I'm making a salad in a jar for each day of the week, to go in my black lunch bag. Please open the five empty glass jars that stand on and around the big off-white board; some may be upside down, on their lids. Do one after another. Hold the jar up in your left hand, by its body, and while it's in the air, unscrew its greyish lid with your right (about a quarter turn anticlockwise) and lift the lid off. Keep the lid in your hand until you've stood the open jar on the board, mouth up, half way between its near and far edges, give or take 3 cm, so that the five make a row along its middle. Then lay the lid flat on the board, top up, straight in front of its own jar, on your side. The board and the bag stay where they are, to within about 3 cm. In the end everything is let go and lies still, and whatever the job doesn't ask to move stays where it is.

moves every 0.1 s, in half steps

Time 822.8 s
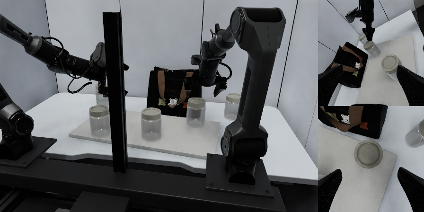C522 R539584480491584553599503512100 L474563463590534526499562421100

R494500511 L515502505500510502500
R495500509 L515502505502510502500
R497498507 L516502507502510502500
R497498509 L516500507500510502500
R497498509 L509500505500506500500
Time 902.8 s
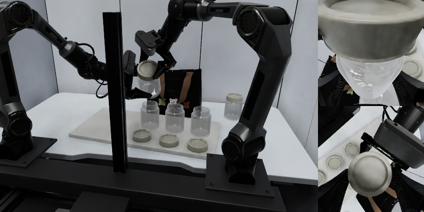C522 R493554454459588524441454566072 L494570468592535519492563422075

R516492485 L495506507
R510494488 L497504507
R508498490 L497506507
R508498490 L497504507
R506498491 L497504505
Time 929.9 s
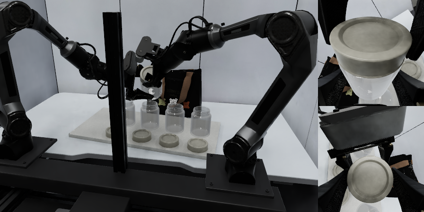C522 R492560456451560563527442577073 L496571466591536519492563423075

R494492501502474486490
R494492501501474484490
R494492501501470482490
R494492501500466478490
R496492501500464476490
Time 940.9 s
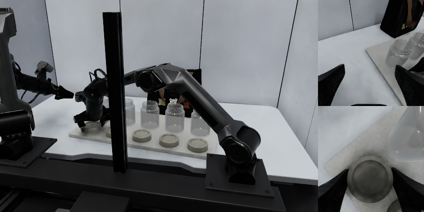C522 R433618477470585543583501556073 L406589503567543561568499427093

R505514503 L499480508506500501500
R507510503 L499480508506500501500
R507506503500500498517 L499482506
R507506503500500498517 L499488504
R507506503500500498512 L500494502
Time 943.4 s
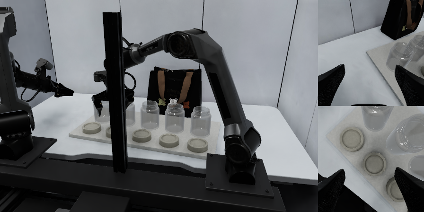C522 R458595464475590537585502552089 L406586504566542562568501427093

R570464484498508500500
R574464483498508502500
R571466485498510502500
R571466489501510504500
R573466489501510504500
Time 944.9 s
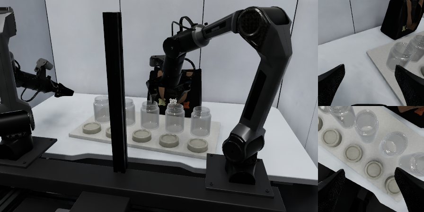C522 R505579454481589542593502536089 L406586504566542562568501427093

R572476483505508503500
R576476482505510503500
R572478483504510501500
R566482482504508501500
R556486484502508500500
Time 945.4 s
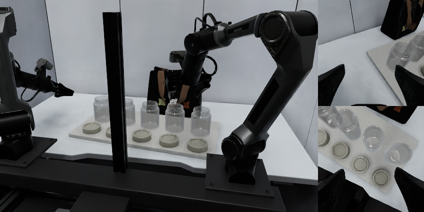C522 R520575452483586548595502530089 L406586504566542562568501427093

R546488486502506500500
R536488487
R528490489502504502500
R523492490
R519494493
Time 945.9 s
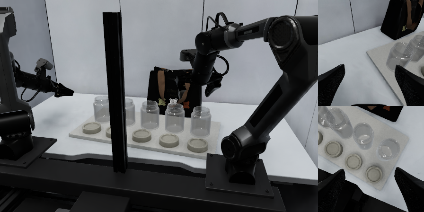C522 R527574450485585550596501527089 L406586504566542562568501427093

R515492493500502502500
R515492493
R515492493500504500500
R513494494
R507496495
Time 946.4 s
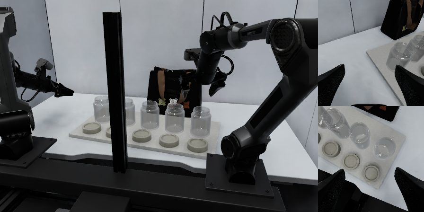C522 R530573449486585551597501525089 L406586504566542562568501427093

R506496497
R504496497
R502496498
R502496498
R502496498
R500496498
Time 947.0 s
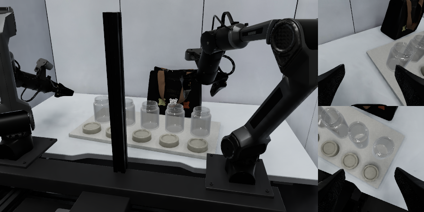C522 R531573449487585550597501525089 L406586504566542562568501427093

R498496498
R498496500
R498496500
R498496500
R498496502
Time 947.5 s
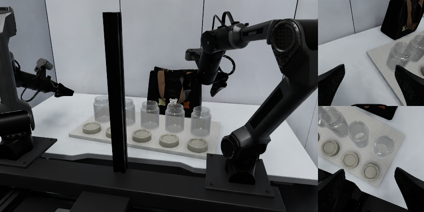C522 R531573448486585550597501525089 L406586504566542562568501427093

hold
hold
hold
hold
hold
hold
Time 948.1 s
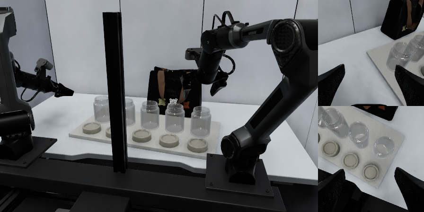C522 R531573449486585550597501525089 L406586504566542562568501427093

hold
hold
hold
hold
hold
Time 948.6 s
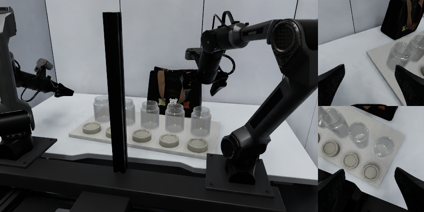C522 R531573449486585550597501525089 L406586504566542562568501427093

hold
hold
hold
hold
hold
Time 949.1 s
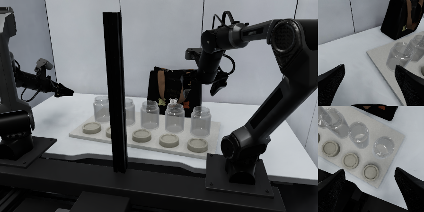C522 R531573449486585550597501525089 L406586504566542562568501427093

done
